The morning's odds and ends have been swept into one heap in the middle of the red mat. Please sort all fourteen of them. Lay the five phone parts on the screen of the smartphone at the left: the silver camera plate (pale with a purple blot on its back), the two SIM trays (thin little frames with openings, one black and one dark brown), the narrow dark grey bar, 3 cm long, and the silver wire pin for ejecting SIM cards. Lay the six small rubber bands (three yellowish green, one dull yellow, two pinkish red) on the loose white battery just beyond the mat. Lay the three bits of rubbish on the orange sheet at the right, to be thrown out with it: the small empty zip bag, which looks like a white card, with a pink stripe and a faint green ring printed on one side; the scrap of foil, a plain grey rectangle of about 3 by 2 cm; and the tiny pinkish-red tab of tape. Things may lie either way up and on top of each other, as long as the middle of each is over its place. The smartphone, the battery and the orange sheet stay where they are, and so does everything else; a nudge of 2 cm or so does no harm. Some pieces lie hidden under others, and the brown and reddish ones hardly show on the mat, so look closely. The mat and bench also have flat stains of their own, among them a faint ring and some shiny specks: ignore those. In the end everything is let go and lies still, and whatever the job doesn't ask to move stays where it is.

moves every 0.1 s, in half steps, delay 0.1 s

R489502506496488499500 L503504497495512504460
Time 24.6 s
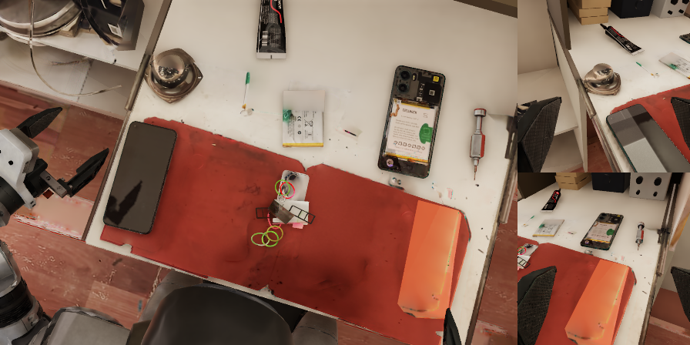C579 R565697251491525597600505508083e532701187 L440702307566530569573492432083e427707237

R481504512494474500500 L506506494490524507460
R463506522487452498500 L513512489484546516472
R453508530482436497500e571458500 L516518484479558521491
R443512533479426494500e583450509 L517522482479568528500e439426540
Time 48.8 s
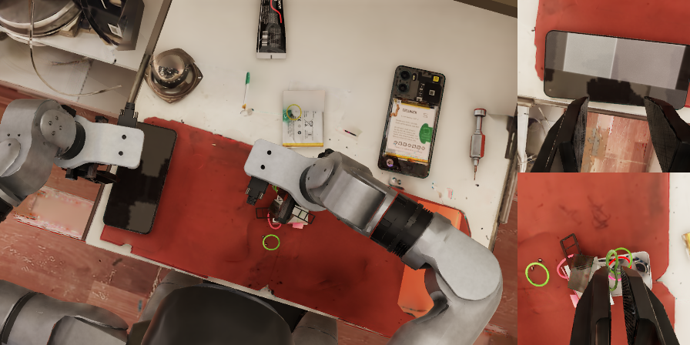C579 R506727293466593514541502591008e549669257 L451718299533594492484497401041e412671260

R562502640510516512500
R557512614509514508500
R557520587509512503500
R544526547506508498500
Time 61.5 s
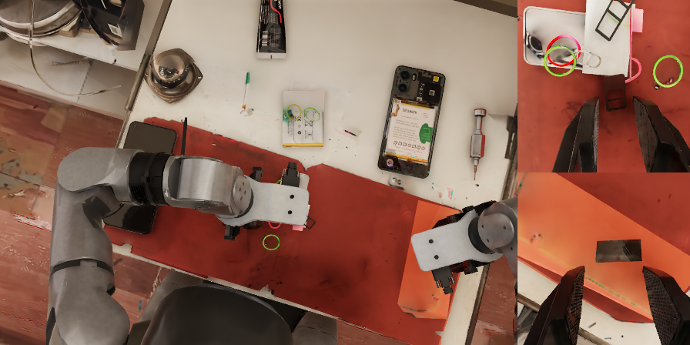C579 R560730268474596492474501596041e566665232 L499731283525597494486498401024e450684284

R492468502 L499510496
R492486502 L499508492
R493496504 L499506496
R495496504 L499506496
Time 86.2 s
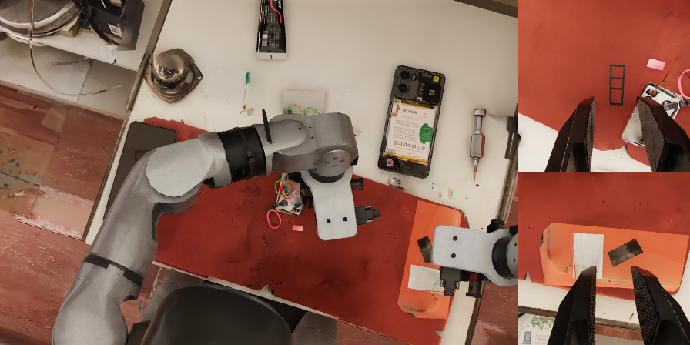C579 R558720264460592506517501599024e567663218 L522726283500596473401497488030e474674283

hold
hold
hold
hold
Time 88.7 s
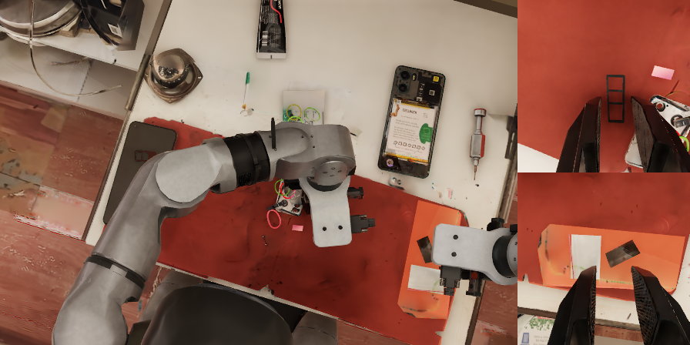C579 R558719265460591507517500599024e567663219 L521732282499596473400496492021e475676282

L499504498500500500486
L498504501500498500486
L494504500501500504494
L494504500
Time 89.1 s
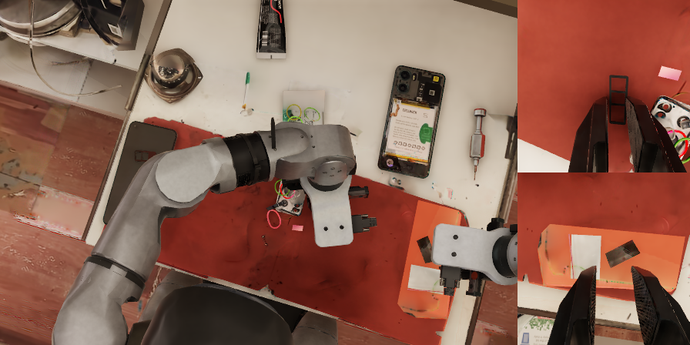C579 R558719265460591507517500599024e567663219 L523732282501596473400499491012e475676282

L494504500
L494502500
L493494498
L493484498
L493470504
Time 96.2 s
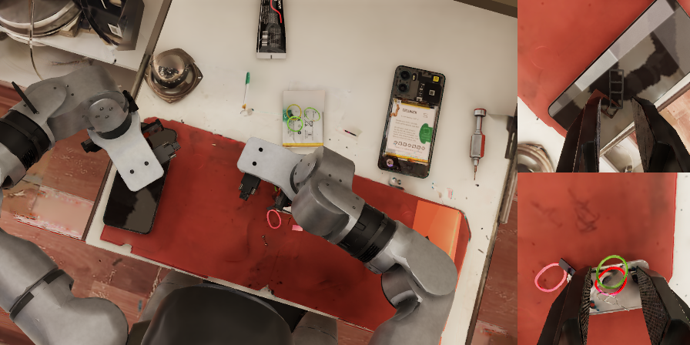C579 R505734292475596511541500591031e543685256 L458723299510596475414496449021e424662276

R501502497500500500482
R501502497500500500490
R502502499499502498494
R502502499499502498494
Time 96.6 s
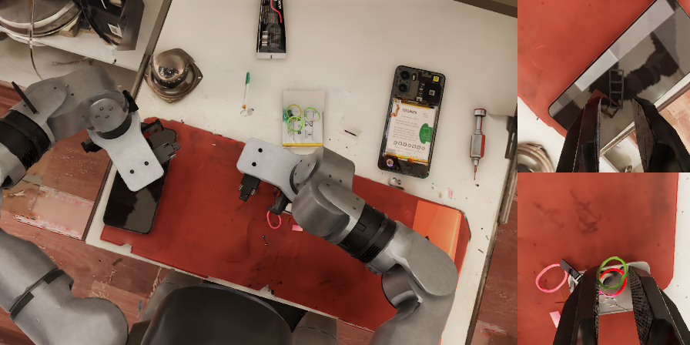C579 R505734292475596511540500592020e543685256 L458722299510596475414496449021e424662276

R502502499497502499494
R502492499500500500504
R502484499
R506472498
R506460498
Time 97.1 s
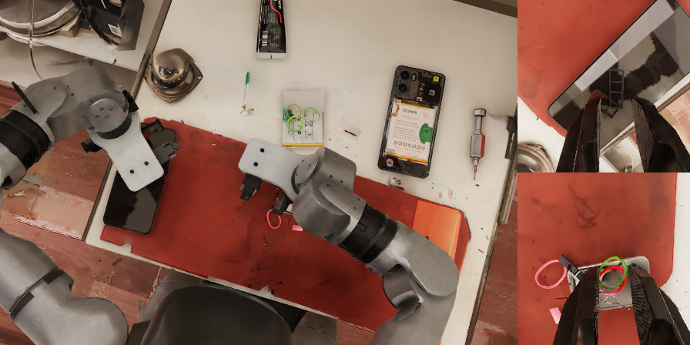C579 R507733292476597511542500591020e543684256 L458722299510596475414496449021e424662276

R499460498
R497466497
R496478499
R494482502
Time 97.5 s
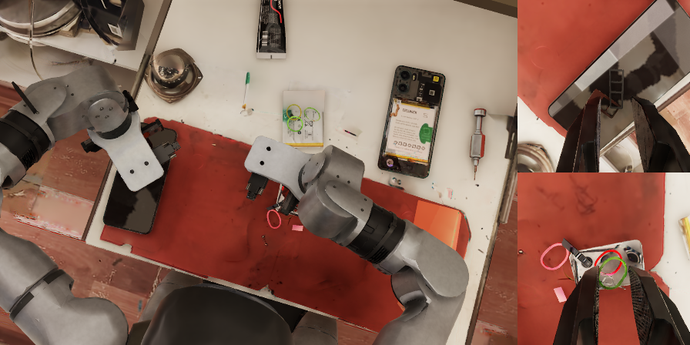C579 R509729291477597511542500591020e545681257 L458722299510596475414496449021e424662276

R491486505
R491486505
R491488505
R491488505
R492490502
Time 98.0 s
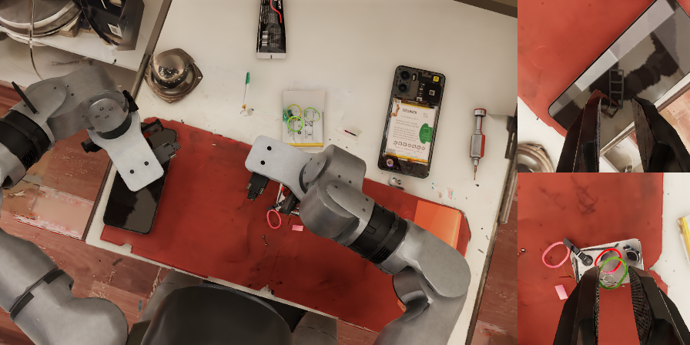C579 R508728291477597511542500591020e545681257 L458722299510596475414496449021e424662276

R494494502
R496496501
hold
hold
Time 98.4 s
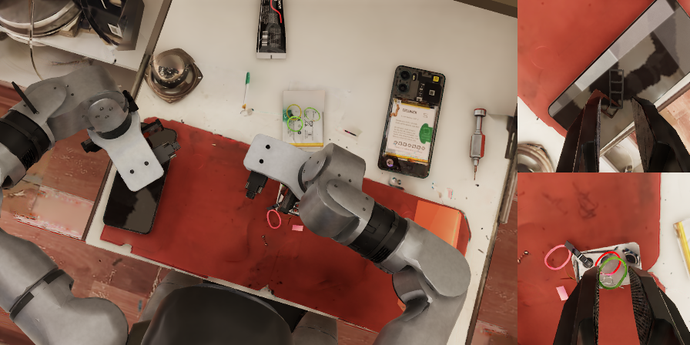C579 R508727292476596511541500591020e545680257 L458722299510596475414496449021e424662276

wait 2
R509500522500504500500
R519500546500506500500
R538504586497512499500
R550508612497514499500
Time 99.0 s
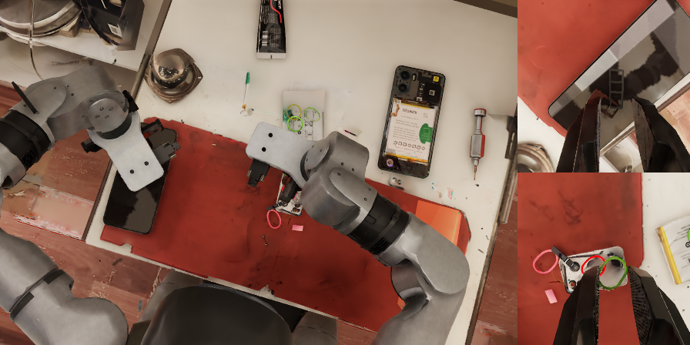C579 R509726299474596511543501590020e541678260 L458722299510596475414496449021e424662276

R556518608499516496500
R557530587500514494500
R544536547500510494500
R540536521500506494500
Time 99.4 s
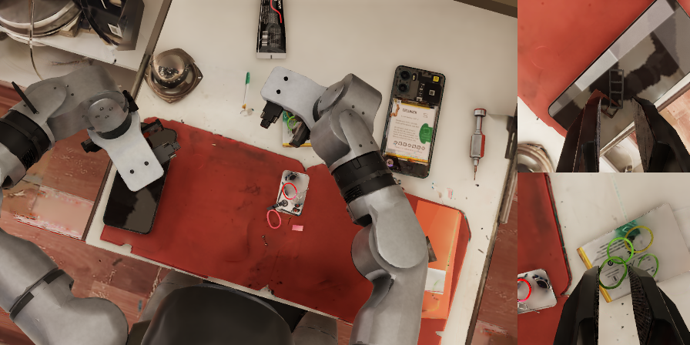C579 R513729314474596513548502588020e532675265 L458722299510596475414496449021e424662276

R533524504500504494500
R520512502500502494500
R517502501500502494500
R515502501500502494500
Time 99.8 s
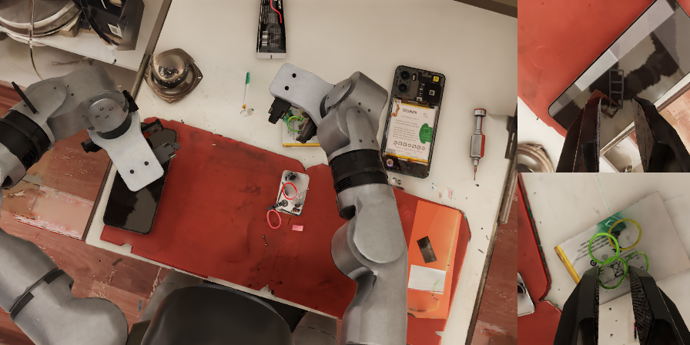C579 R515733315474596513550502587020e527675265 L458722299510596475414496449021e424662276

R513502502500500494500
R513502502500500494500
R511500501500500494500e506500498
R508500499e510502499
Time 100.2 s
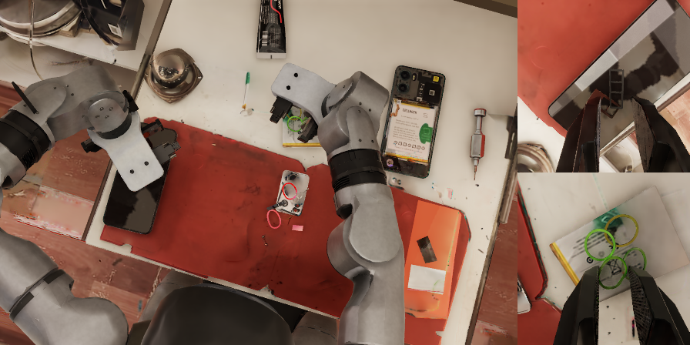C579 R516733316476596513550501586020e526675266 L458722299510596475414496449021e424662276

hold
hold
hold
hold
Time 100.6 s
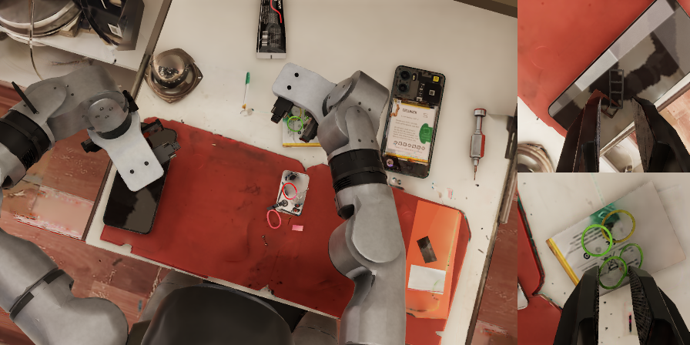C579 R517733316477596513550500587019e527675265 L458722299510596475414496449021e424662276

R502498499500500500514
R500494500500500500512
R494476489500492500506
R489460480500482500500
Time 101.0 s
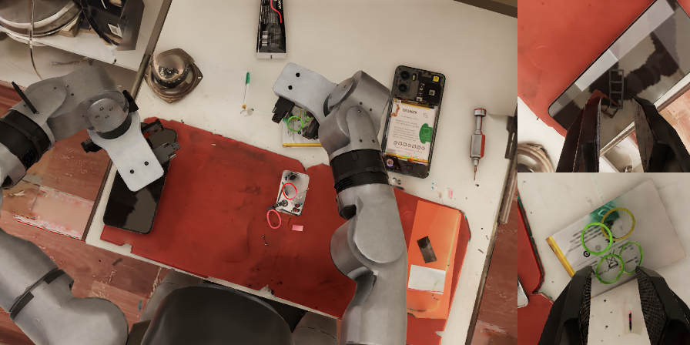C579 R517732316477596513550500587030e528675265 L458722299510596475414496449021e424662276

R475468449500454500500
R454486420501430502500
R449496405501416502500
R442496403501412502500
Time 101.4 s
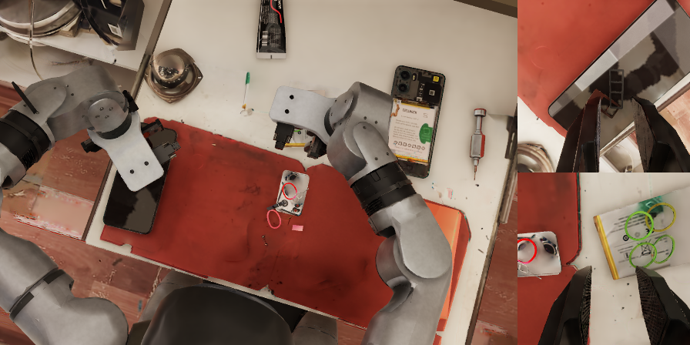C579 R515728306474597506526501597030e540676261 L458722299510596475414496449021e424662276

R446496410503416503500
R454498414503422503500
R464496434501440504500
R472496452501456504500
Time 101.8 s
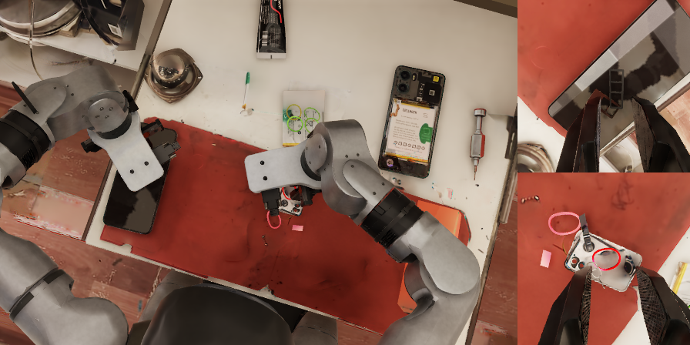C579 R507728290474596493478501598030e547676257 L458722299510596475414496449021e424662276

R482496476501476504500
R491496490503490503500e503492501
R494496500e501492502
R492494501
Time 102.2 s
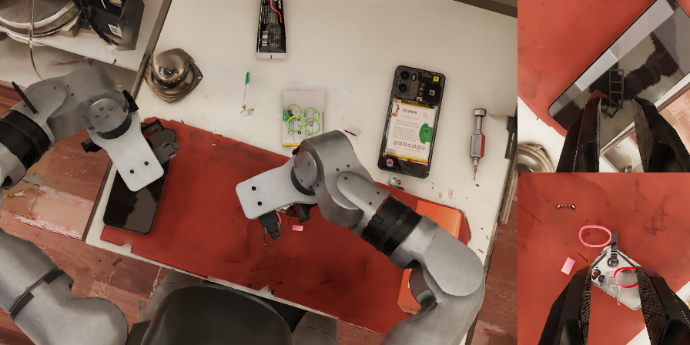C579 R506728285476596490464501593030e548676257 L458722299510596475414496449021e424662276

R489494499
R492492501
R492494502
R495496504
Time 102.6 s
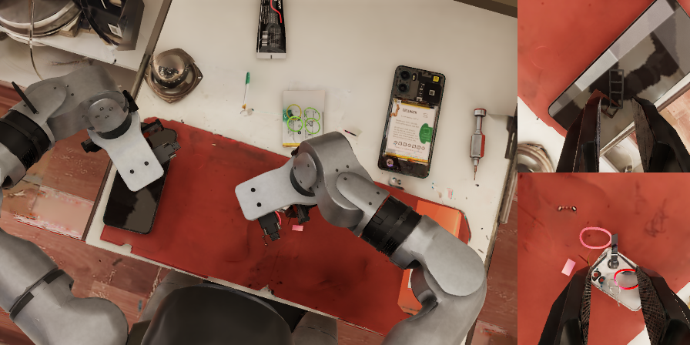C579 R505728285475596490464500593030e548675257 L458722299510596475414496449021e424662276

R499498503
hold
hold
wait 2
R497516499497500499484
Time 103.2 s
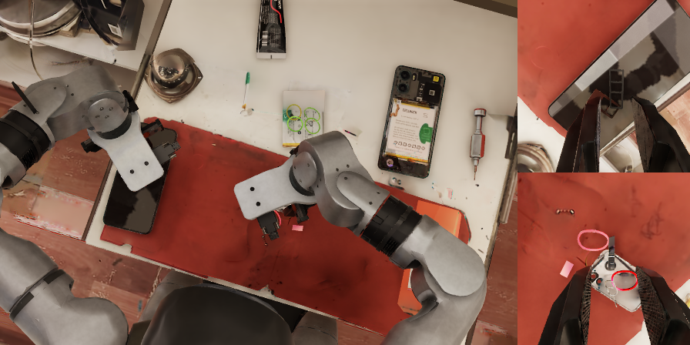C579 R505728285474596490464500593030e548675257 L458722299510596475414496449021e424662276

R494530496497500499484
R496536495499498498492
R501532497
R503522501
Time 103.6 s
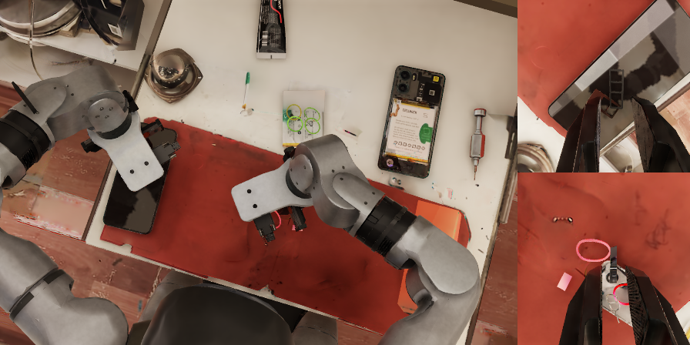C579 R503732284473596489464501593015e547677257 L458722299510596475414496449021e424662276

R503516501
R504510501
R504508499
R504506499
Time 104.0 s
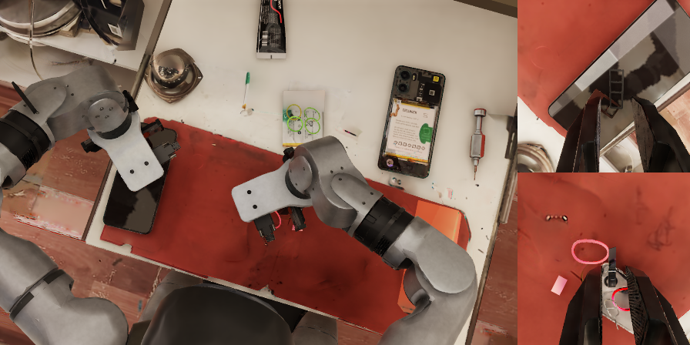C579 R503733285473596489464500593015e547678257 L458722299510596475414496449021e424662276

R504506499
R502506499
R504506499
R504504499
R504504499
R502504499
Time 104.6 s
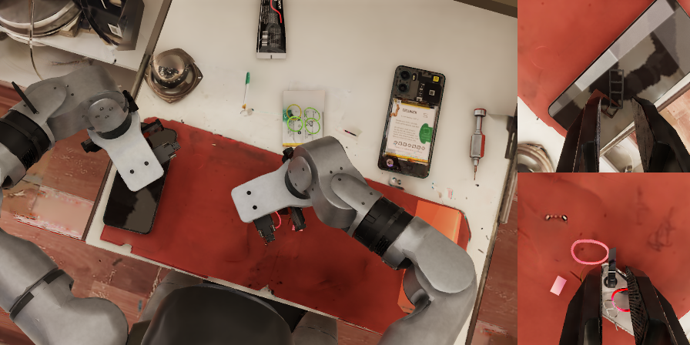C579 R503734285473596489463500593015e546678257 L458722299510596475414496449021e424662276

R502504499
hold
hold
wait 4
R502502499500502500484
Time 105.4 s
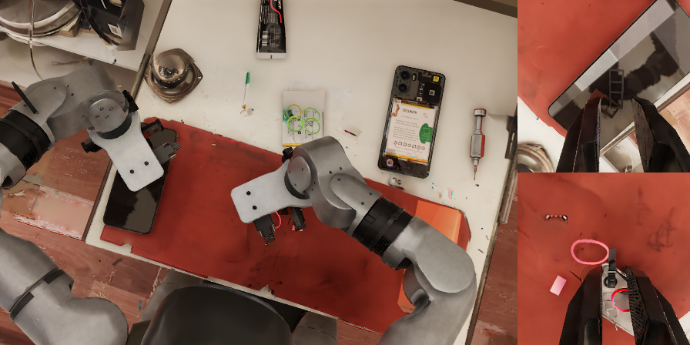C579 R503734285474596489462500593015e546678257 L458722299510596475414496449021e424662276

R502502499500502500484
R501504502500502500496
hold
hold
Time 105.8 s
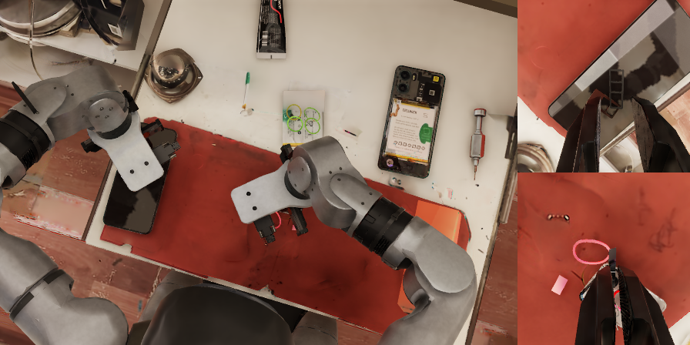C579 R503734284474596489462500593004e547678257 L458722299510596475414496449021e424662276

hold
R502494499
R502486499
R505472503
R506460504
R504462505
R501468504
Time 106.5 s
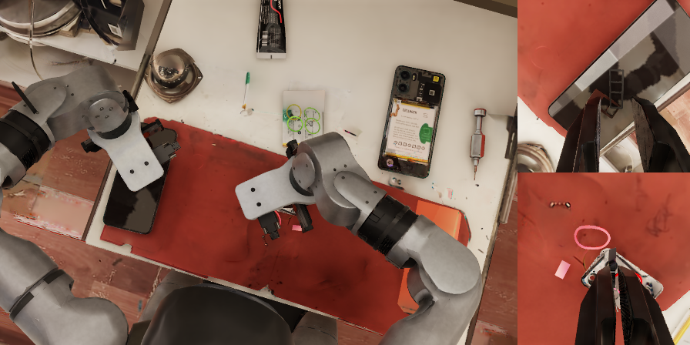C579 R506731285476597490464501593004e547676257 L458722299510596475414496449021e424662276

R496480501
R494484500
R494488500e503486501
R494490500
